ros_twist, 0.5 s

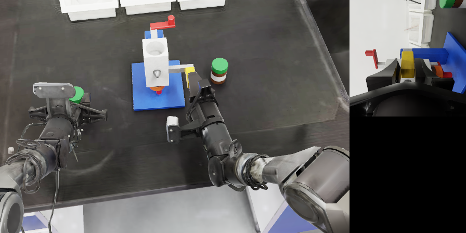R 528 -61 126, 98 17 -1, -1 0 -100, 19. L 551 210 77, 88 -15 -46, 17 99 0, 39. Camera 13 50 819, 52 -7 -85, -14 -99 0

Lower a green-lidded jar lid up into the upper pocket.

right_twist: {linear: {x: 0.000, y: 0.000, z: 0.000}, angular: {x: 0.00, y: 0.00, z: 0.00}}
right_gripper: {position: 0.017}
left_twist: {linear: {x: -0.009, y: -0.100, z: 0.198}, angular: {x: 0.00, y: 0.01, z: -0.19}}
left_gripper: {position: 0.000}
